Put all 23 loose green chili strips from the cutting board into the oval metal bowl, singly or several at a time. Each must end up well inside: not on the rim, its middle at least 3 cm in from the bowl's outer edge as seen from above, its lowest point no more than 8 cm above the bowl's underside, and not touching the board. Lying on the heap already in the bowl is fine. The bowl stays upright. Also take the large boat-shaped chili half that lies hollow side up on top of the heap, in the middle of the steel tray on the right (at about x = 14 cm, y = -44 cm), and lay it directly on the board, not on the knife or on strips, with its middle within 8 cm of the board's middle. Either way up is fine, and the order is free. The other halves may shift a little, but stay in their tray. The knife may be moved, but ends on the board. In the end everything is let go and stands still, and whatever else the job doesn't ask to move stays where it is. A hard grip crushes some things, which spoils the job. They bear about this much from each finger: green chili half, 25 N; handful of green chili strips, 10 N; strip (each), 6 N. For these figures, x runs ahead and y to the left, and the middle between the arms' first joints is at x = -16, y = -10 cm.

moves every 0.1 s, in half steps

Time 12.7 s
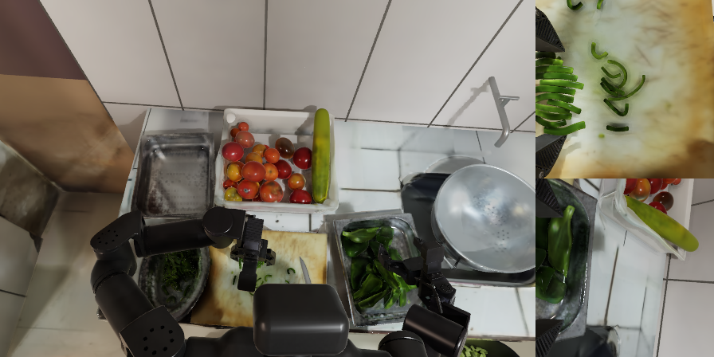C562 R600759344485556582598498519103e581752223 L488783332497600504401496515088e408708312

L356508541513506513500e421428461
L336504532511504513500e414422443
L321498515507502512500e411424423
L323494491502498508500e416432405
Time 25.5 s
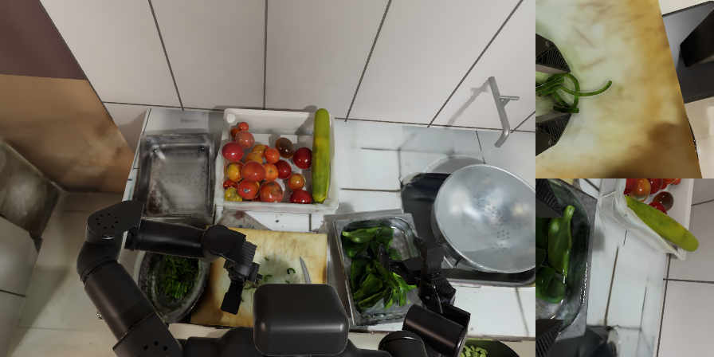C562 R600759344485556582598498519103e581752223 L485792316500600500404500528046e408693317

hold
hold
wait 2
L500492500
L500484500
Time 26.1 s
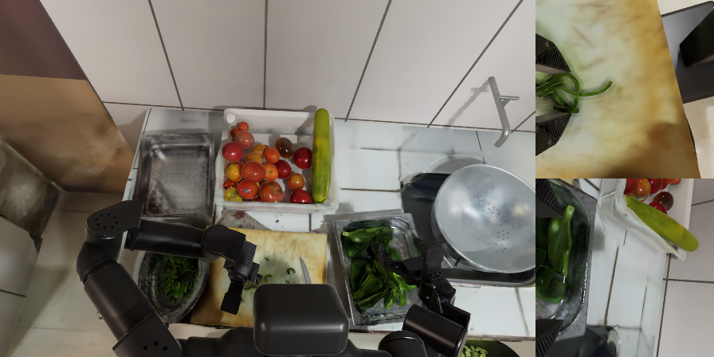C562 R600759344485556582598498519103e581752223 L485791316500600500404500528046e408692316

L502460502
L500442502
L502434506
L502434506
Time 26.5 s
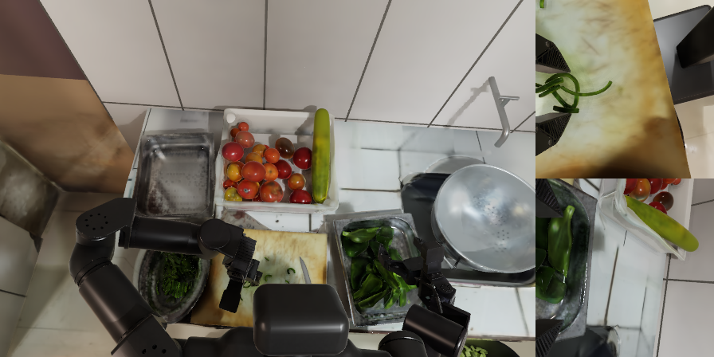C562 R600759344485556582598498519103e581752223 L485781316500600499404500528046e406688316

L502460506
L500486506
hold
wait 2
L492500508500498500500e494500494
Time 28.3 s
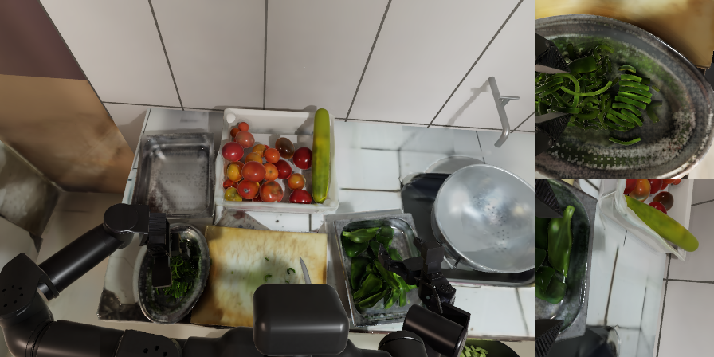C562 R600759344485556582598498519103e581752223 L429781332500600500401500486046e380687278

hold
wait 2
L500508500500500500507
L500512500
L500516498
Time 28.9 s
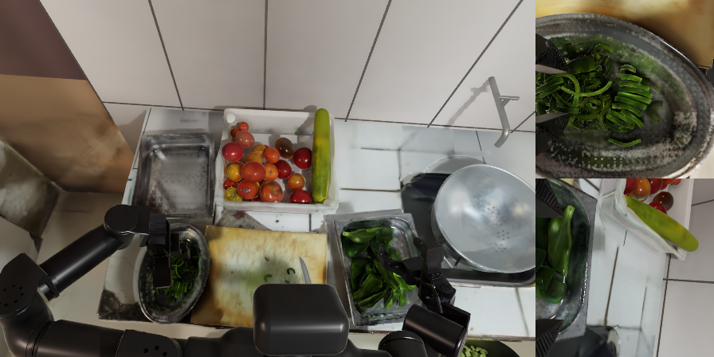C562 R600759344485556582598498519103e581752223 L429783332500600501401500486045e380687278

L500514498
L500510498
L500504500498500500515
L500502500498500500515
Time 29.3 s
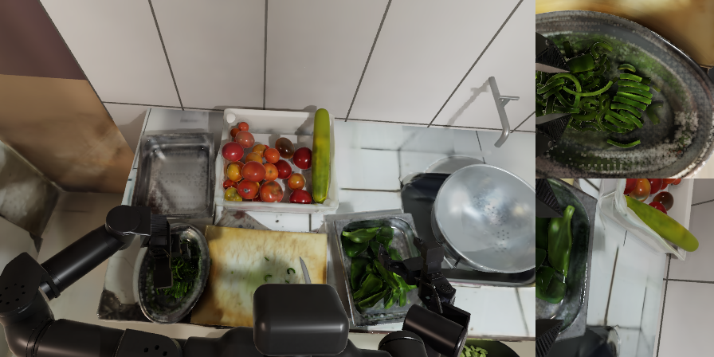C562 R600759344485556582598498519103e581752223 L429784332500600500401500486051e380687278

L500502500500500500512
L500502500500500500505
hold
hold
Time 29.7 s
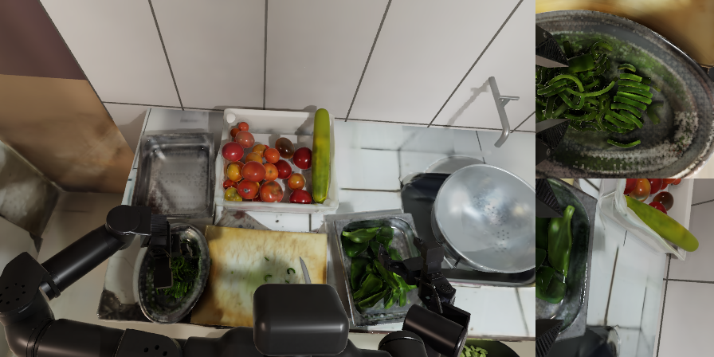C562 R600759344485556582598498519103e581752223 L429784332500600500401500486060e380687278

hold
hold
L500480500500500500540
L500458500500500500540
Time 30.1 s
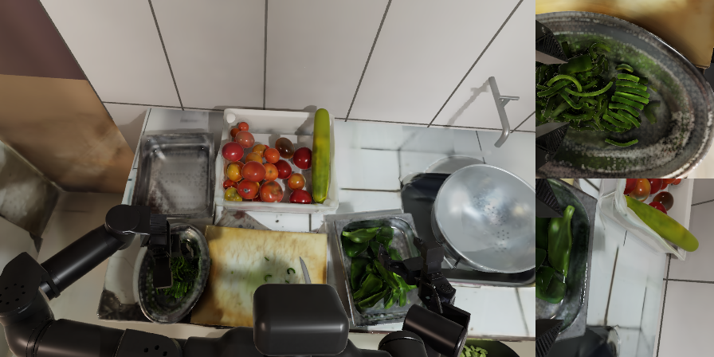C562 R600759344485556582598498519103e581752223 L429782331500600499401500486076e380687278

L500466504502500500535
L500486506502500500517
L498496502500500500506
L498496502
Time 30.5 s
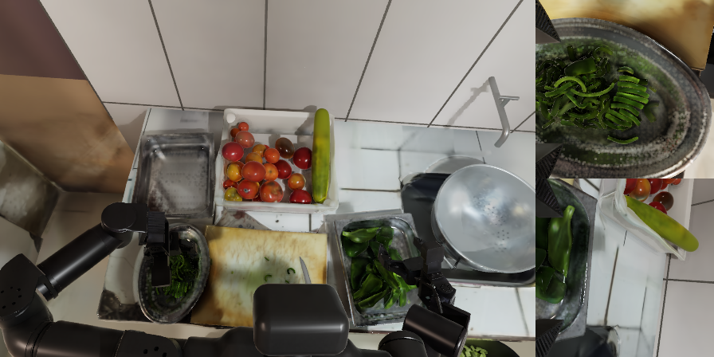C562 R600759344485556582598498519103e581752223 L429780331500600499401500486103e380687277

L498498504
L500498504
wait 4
L504500504502504500500e502500504
L519502513504514500500e507500522
L543506521506530500500e515500545
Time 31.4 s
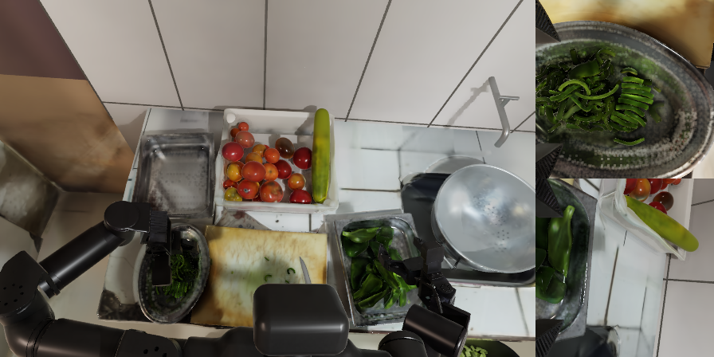C562 R600759344485556582598498519103e581752223 L432780334500600502400500493103e381687281

L568510530508544500500e526500571
L588514529506556498500e539502588
L606518524506566498500e552504599
L621520517504574498500e567508606
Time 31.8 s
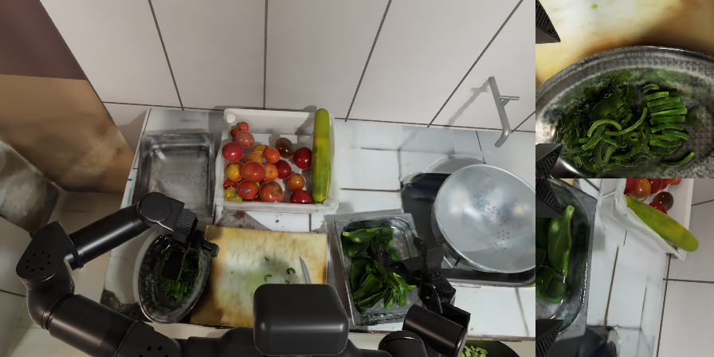C562 R600759344485556582598498519103e581752223 L449782340503600507406500533103e390687297

L630522502502580498500e583510609
L634524492500580500500e597512606
L633524478498580502500e608516598
L628522468496580502500e615518587
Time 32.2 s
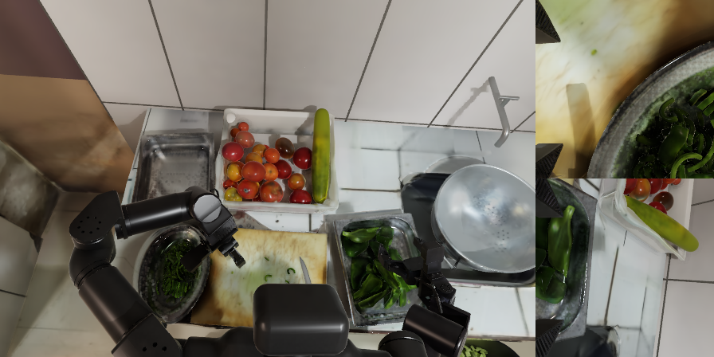C562 R600759344485556582598498519103e581752223 L474787339506600505438500579103e408689317

L620520461494574504500e619520573
L608518459496568506500e618520559
L596514458496560506500e611518543
L582510459496550506500e600516530
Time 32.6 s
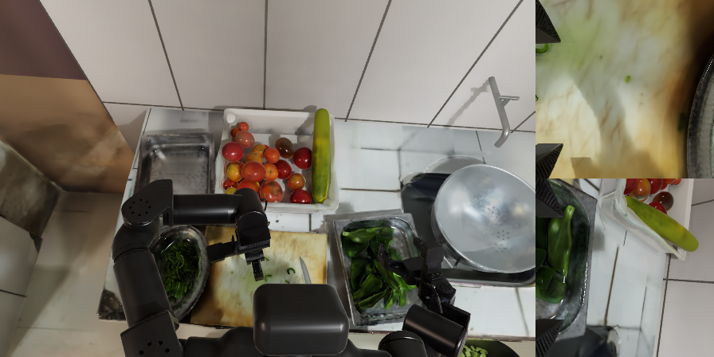C562 R600759344485556582598498519103e581752223 L494790332502600501479500598103e430692328

L566506466498540504500e583512521
L548504473498530504500e563510512
L529502482500518504500e538506506
L513502489500508502500e516504503
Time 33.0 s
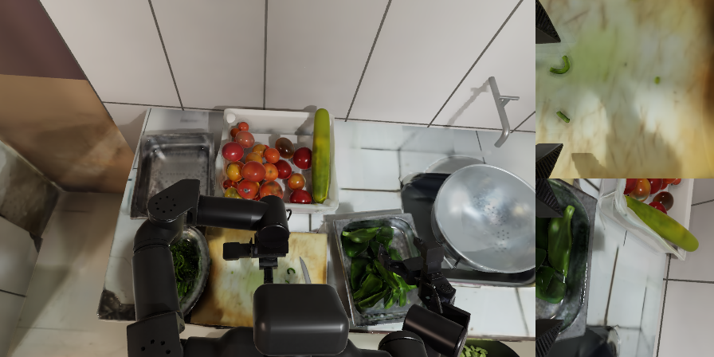C562 R600759344485556582598498519103e581752223 L502790328500600501497499600103e442694330

L502502494
L498502498
L498500498
hold
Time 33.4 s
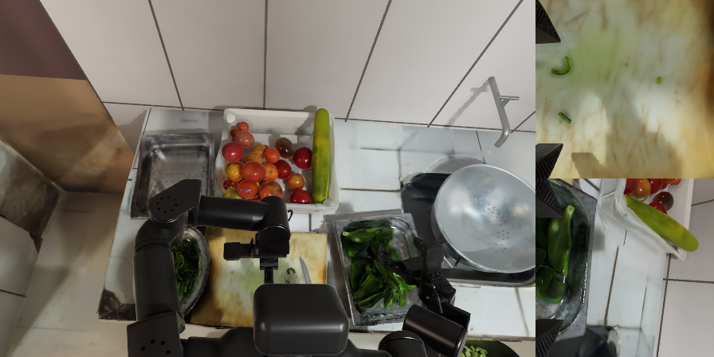C562 R600759344485556582598498519103e581752223 L503790328500600501497499600103e442694330

L498500496
hold
hold
hold
L502510498500500500492
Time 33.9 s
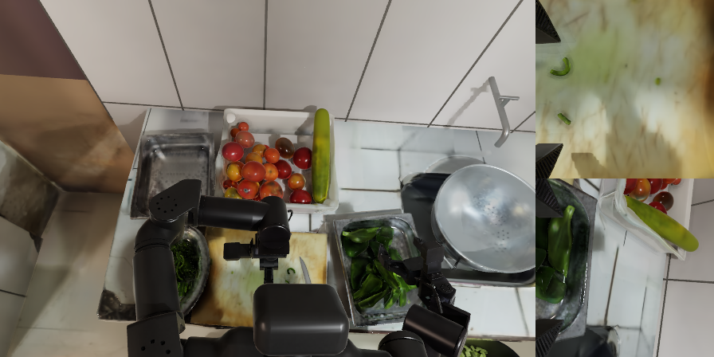C562 R600759344485556582598498519103e581752223 L502790327500600500497500600102e442694330

L504518498500500500492
L504522496500500500493
L504518496e510472505
L502516498e510464507
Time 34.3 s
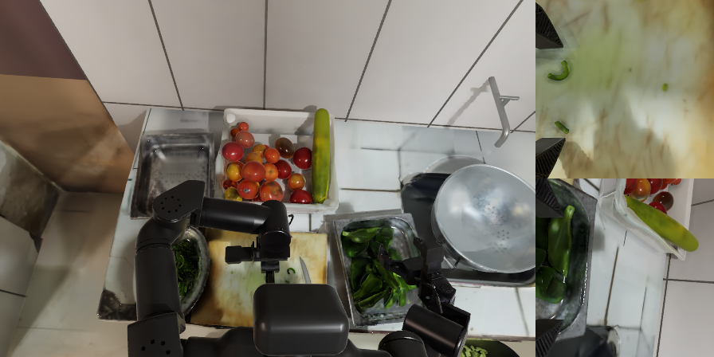C562 R600759344485556582598498519103e581752223 L504794326500600499497501600095e443694331

L494510508
L496506504
L500508500
L502512500e506484502
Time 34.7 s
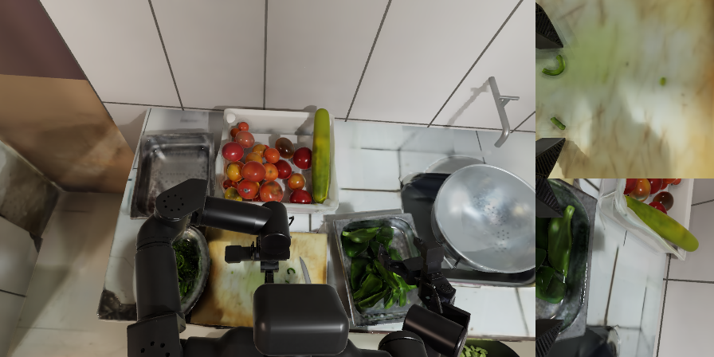C562 R600759344485556582598498519103e581752223 L503796327500600500497500600095e444692331

L500510498e508482504
L496498504500500500493
L500492500500500500493
L500492502500500500488
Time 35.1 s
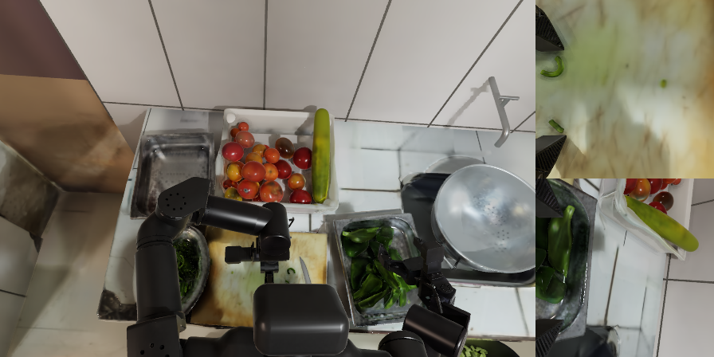C562 R600759344485556582598498519103e581752223 L503796327500600500497500600089e445689331

L500490502500500500491
L500490502500500500487
L500490502502500500491e504480502
L500492504502500500487e504478502
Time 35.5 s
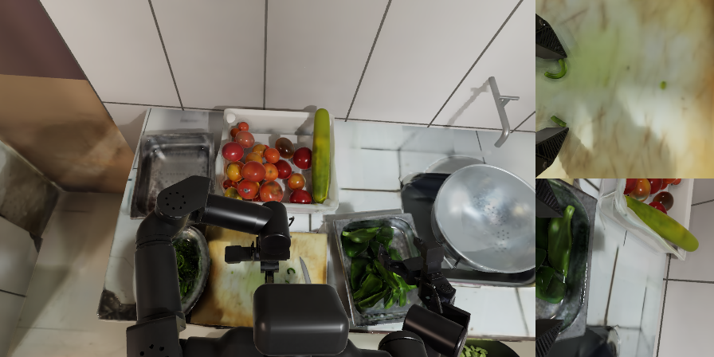C562 R600759344485556582598498519103e581752223 L503794327500600500497500600076e445687331

L498492504502500500491
L500494502500500500487
L500496502500500500491
L500494502500500500487
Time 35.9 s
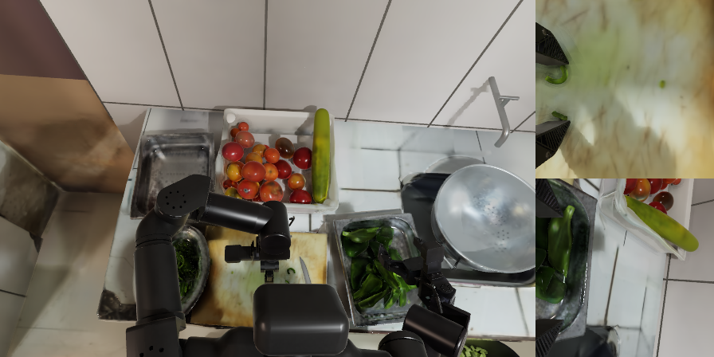C562 R600759344485556582598498519103e581752223 L503793327500600500497500600062e445686332

L500494502500500500491
L500494502500500500487
L500494500500500500491
L500494500500500500487
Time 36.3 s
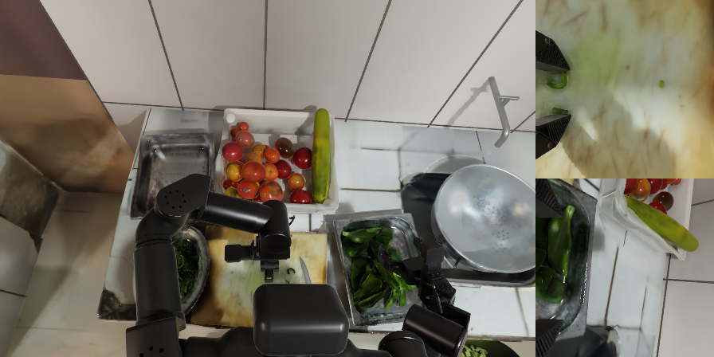C562 R600759344485556582598498519103e581752223 L503793327500600500497500600049e445685332

L500496502500500500491
L500496502500500500487
L502496502500500500491
L502496502500500500487
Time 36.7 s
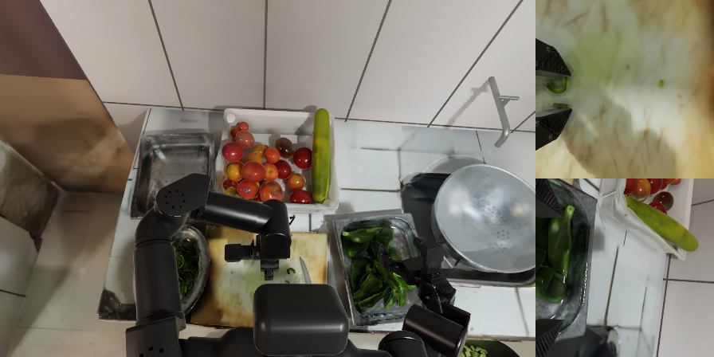C562 R600759344485556582598498519103e581752223 L503792327500600500497500600036e445685332

L500496502500500500491e502486500
L500498500500500500494e502488500
hold
hold
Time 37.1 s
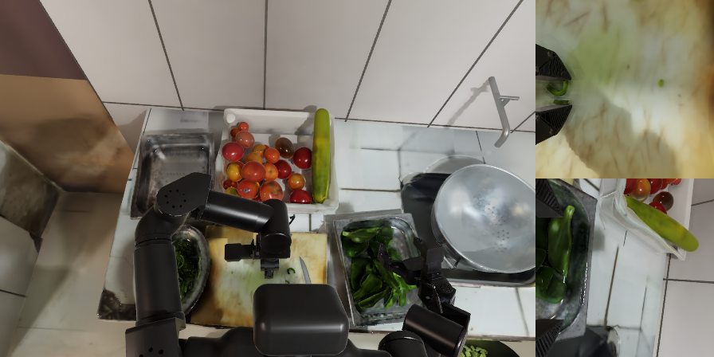C562 R600759344485556582598498519103e581752223 L503792327500600500497500600029e446683332

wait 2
L500500500500500500495
L500500500500500500495
L500500500500500500495
L500500500500500500495
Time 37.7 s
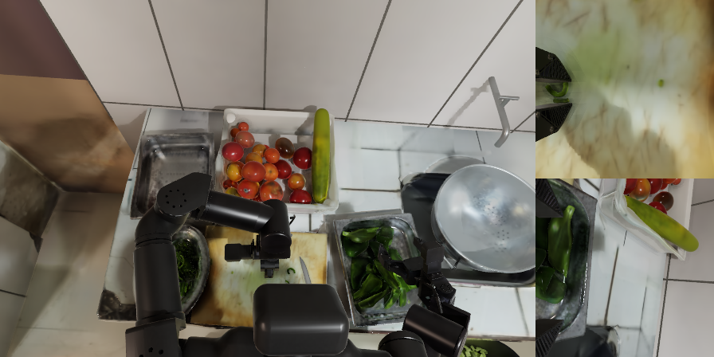C562 R600759344485556582598498519103e581752223 L503792327500600500497500600024e446683332

hold
hold
hold
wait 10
L500492500
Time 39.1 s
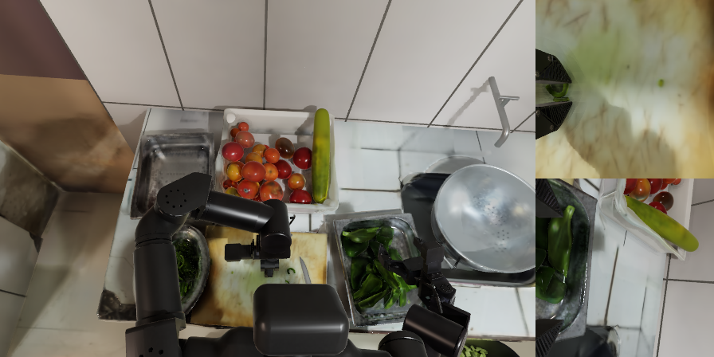C562 R600759344485556582598498519103e581752223 L503792327500600500497500600021e446683332

L500484500
L500468502
L500456504
L500450508
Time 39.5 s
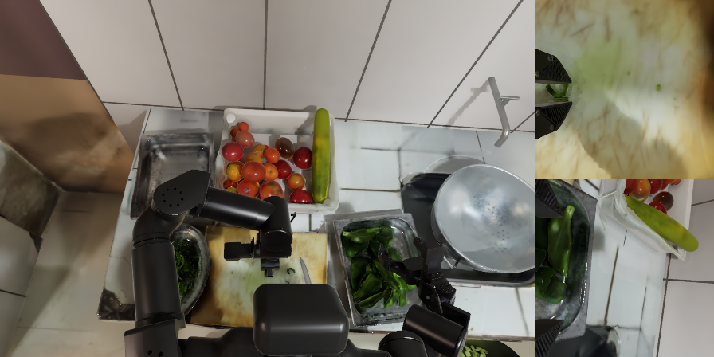C562 R600759344485556582598498519103e581752223 L503785326499600499497501600021e445679332

L501450510
L503468510
L502488508
hold
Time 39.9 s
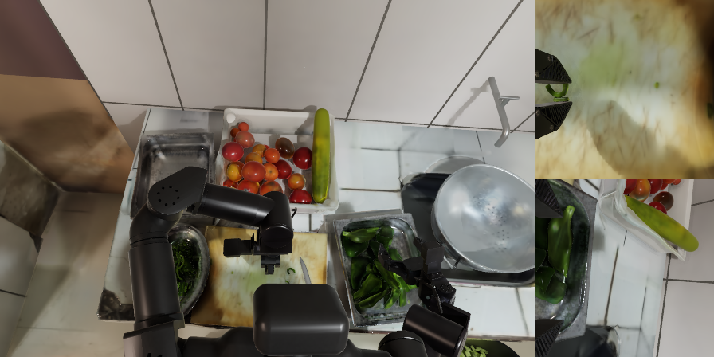C562 R600759344485556582598498519103e581752223 L503781327500600500497500600021e444676331

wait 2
L490498507502498500500e490498499
L469496520504490502500e472494496
L438494536504482504500e449490491
L407494550506474506500e427486484
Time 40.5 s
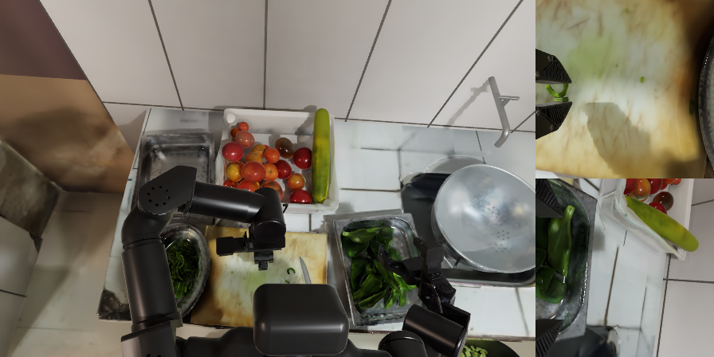C562 R600759344485556582598498519103e581752223 L495780331498600502489498599021e438674330

L377490555508466508500e406482474
L357488553510460507500e389482461
L344486541510454505500e379484447
L337486524506450504500e374488431
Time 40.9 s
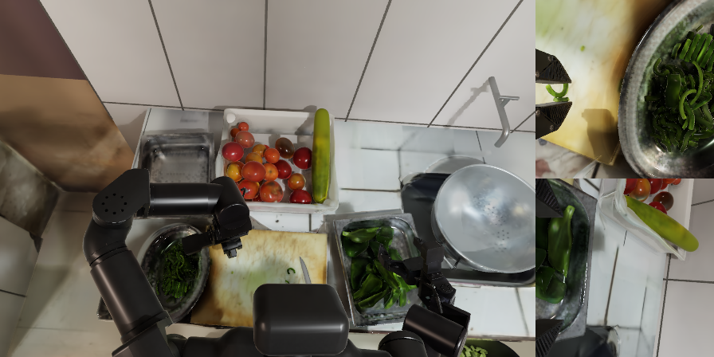C562 R600759344485556582598498519103e581752223 L467778340492599507462491592021e417672321

L338486506504448504500e375494417
L347490485504446502500e380504405
L364496464502448498500e387514393
L385504449502450494500e399524386
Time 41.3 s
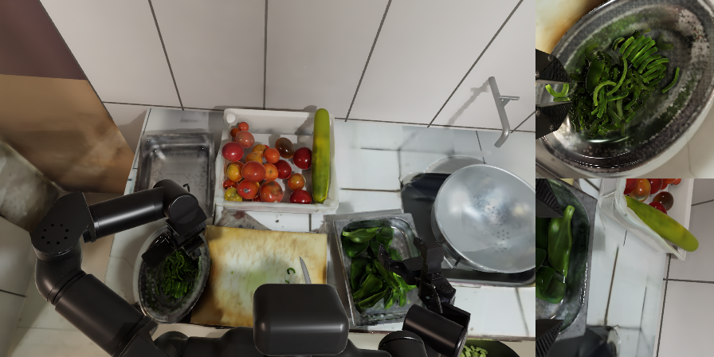C562 R600759344485556582598498519103e581752223 L439776336489599505433488573021e395673303

L408508439500452492500e415532385
L432512434497456488500e431538388
L454516439497462488500e448542397
L473516444497466488500e462542408
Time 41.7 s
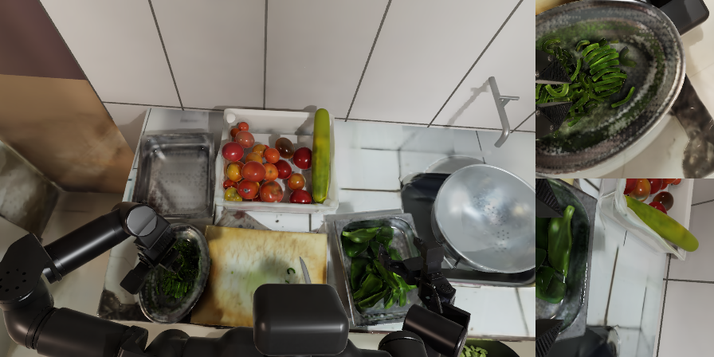C562 R600759344485556582598498519103e581752223 L426779324494600501414495551021e382680283

L487516451497474488500e473538423
L496512464499480490500e485530443
L499508476500488494500e492518464
L501504490e497506486
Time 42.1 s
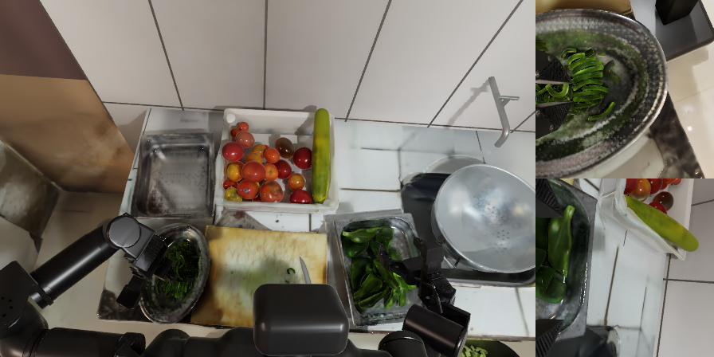C562 R600759344485556582598498519103e581752223 L425781317500600500409500541021e379685273

hold
hold
hold
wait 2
L500506500
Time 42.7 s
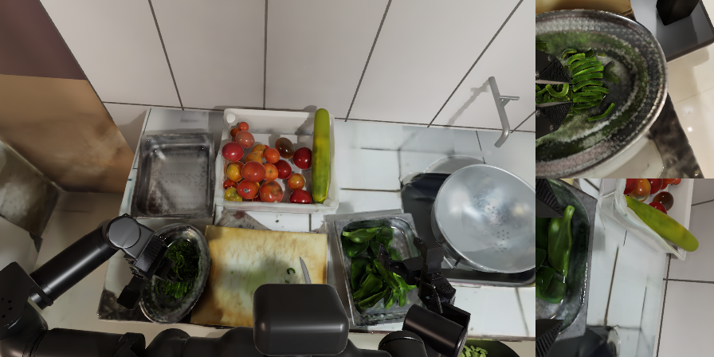C562 R600759344485556582598498519103e581752223 L425781318500600501409500541021e379686273

L500514500
L500516498
L500514496
L500512498
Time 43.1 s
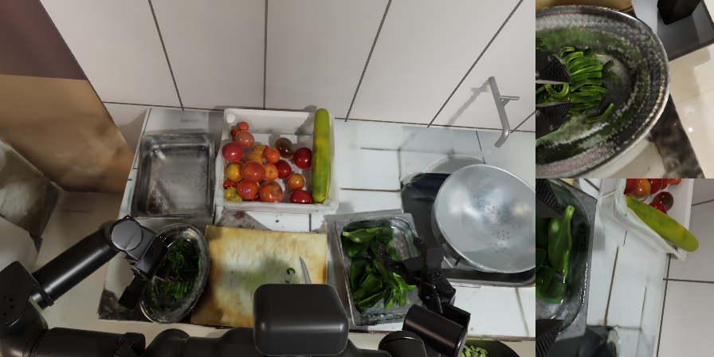C562 R600759344485556582598498519103e581752223 L425784318500600501409500540021e379686273

L500508498498502500515
L500504498498502500515
L496502500500500500512
L496502500500500500505
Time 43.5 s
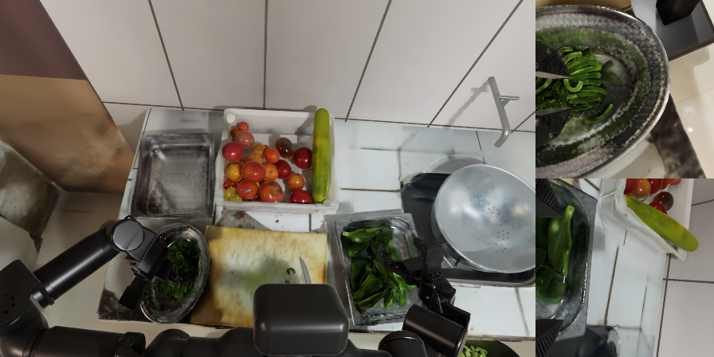C562 R600759344485556582598498519103e581752223 L425784317500600500409500541035e379685274

hold
hold
hold
hold
L500478500500500500540
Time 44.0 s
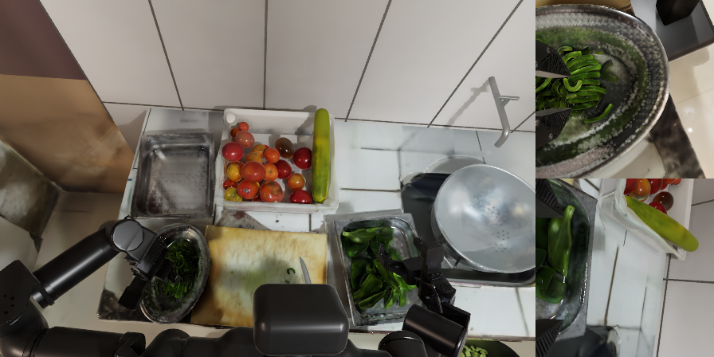C562 R600759344485556582598498519103e581752223 L425784317500600499409500541040e379686273

L500458500500500500540
L500468508502498500540
L500488508502498500540
L500498504502500500528
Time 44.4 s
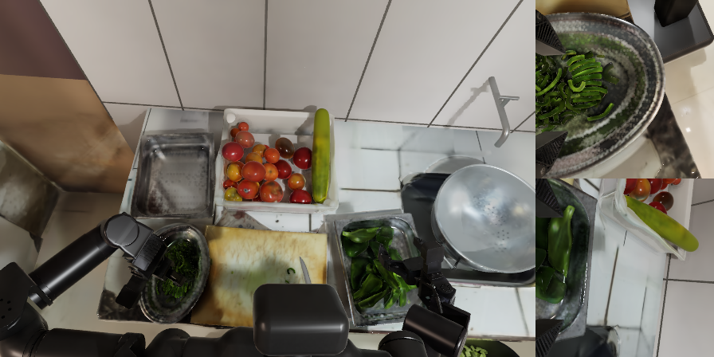C562 R600759344485556582598498519103e581752223 L425779317500600499409500541090e379685273

L500498504502500500518
L502498502500500500507
hold
hold
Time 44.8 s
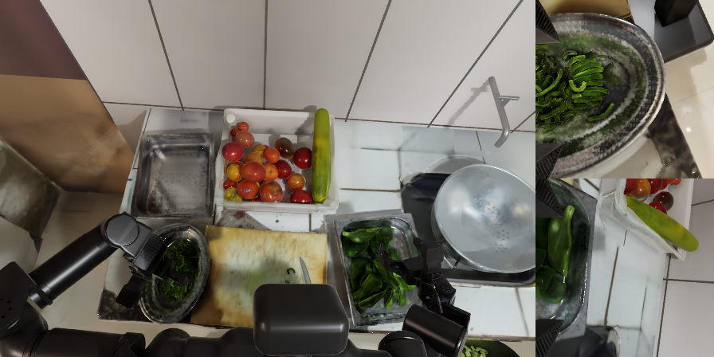C562 R600759344485556582598498519103e581752223 L425779317500600500409500541103e379685273

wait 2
L498500504e500498502
L495498512500506504500e503492516
L493496522500512508500e508482536
L494496532501520512500e515472555
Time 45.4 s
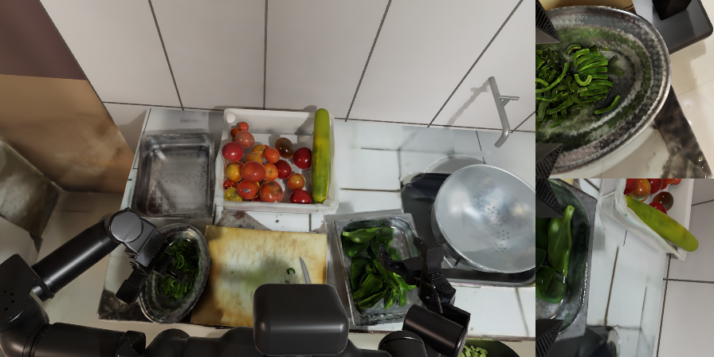C562 R600759344485556582598498519103e581752223 L424779321496600501411497546103e381683278

L499494544501526516500e524468573
L509492554501532518500e537466590
L528498558499538516500e550468603
L550502563499542516500e567474610
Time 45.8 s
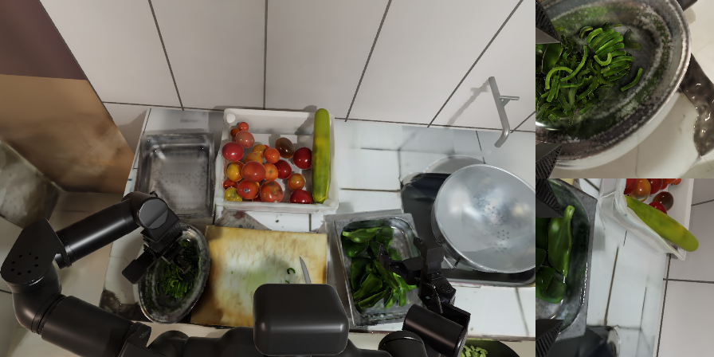C562 R600759344485556582598498519103e581752223 L427777332486599504425486564103e389677295

L574506564499546514500e583484615
L601512554497550510500e599496614
L627520542494550506500e613508609
L652528527494552502500e626518601
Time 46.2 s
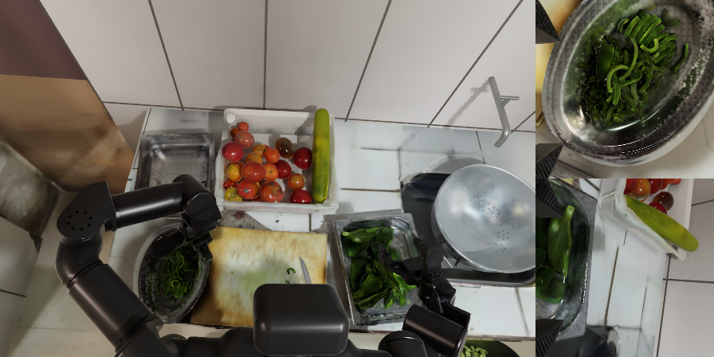C562 R600759344485556582598498519103e581752223 L448779344482598509451483585103e408676316

L671534508492552498500e636530588
L683534483490550497500e641538572
L688534461490548493500e640544556
L685532439487546491500e635546538
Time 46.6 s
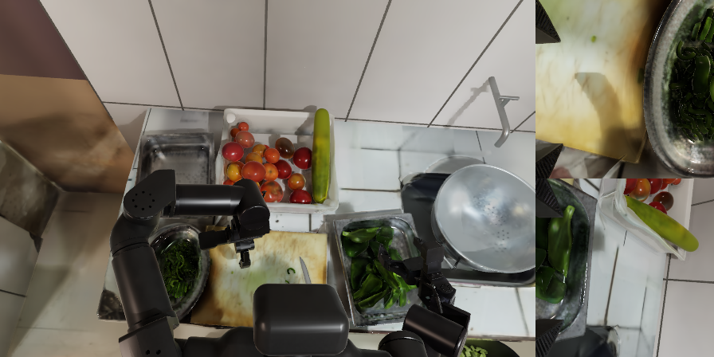C562 R600759344485556582598498519103e581752223 L483785341488599509481489598103e434682329

L674526423487542489500e626546522
L659520416487536489500e615544511
L637514416487530489500e600538502
L612510423489524491500e582532495
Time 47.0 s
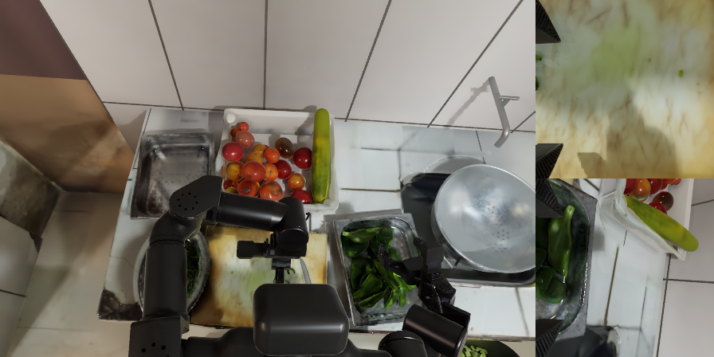C562 R600759344485556582598498519103e581752223 L513788327497600503504497600103e454690332

L580504439492518492500e560524494
L546502461496510496500e536514496
L517502483e516506497
L504502494
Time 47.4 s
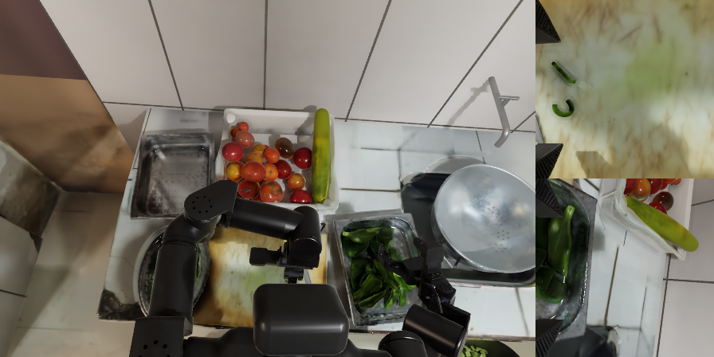C562 R600759344485556582598498519103e581752223 L521789320500600501510499600103e461692331

hold
hold
hold
L502508496498500500480
L502516494498500500480
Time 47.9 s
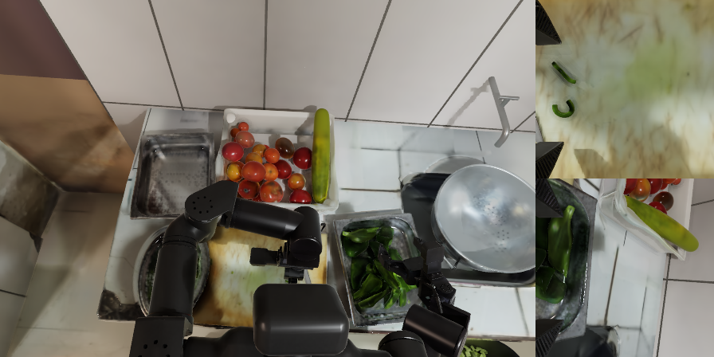C562 R600759344485556582598498519103e581752223 L521789320500600500510500600096e462692331

L504518494500500500483e510484501
L502518494500500500492e512478501
L496508502
L496508502
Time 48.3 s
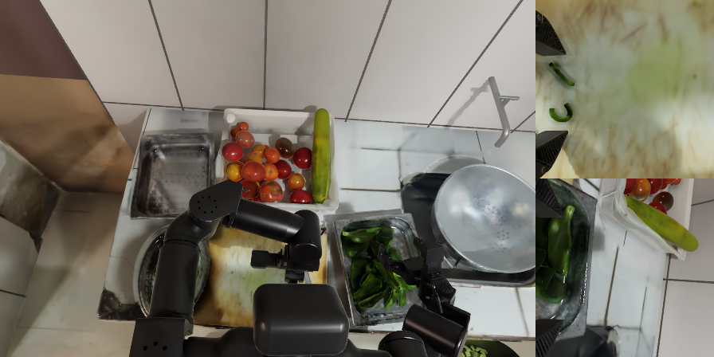C562 R600759344485556582598498519103e581752223 L522792319500600500509500600083e463691331

L498510498
L498510498e506492500
L498510498e508490500
L498508502
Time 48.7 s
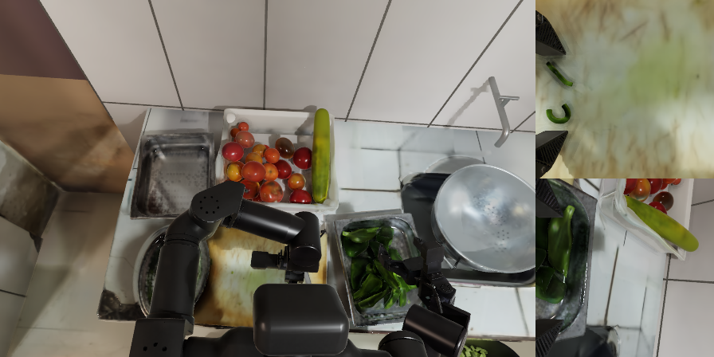C562 R600759344485556582598498519103e581752223 L522794319501600500509500600083e464690331

L498510500
L498508498
L498502498500502502493
L498496500500502502493
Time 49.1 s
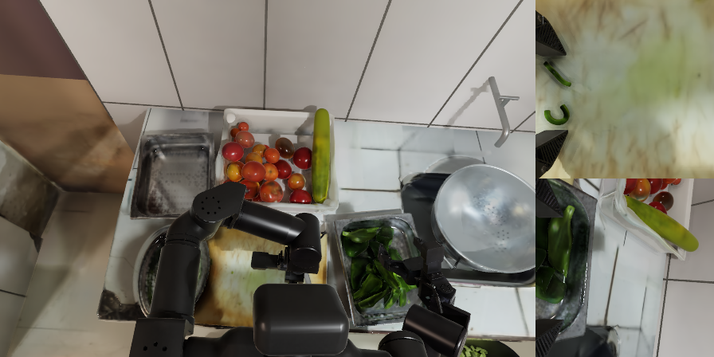C562 R600759344485556582598498519103e581752223 L522795319500600500510500599080e464690331

L498494500500500500487
L498492502500500500491
L498492502500500500487
L498492502500500500491
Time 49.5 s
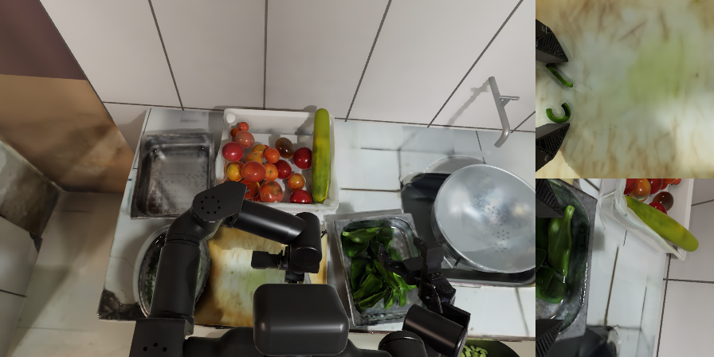C562 R600759344485556582598498519103e581752223 L522794319500600500510500599067e464689331

L498494500500500500487
L498494502500500500490
L498494500500500500486
L498494502500500500490
